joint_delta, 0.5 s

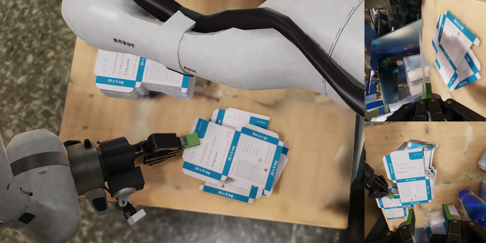R joints 8 27 45 -86 -19 105 -25, 480 158 304, -1 0 -100, 99 -14 -1, 52. L joints 27 17 -19 -165 -100 112 -87, 317 114 82, 31 -91 -29, -9 27 -96, 2. Camera 88 -58 1198, 23 17 -96, 4 -99 -16

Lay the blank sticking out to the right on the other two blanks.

R500500500500500500500499 L482546491524468519523498
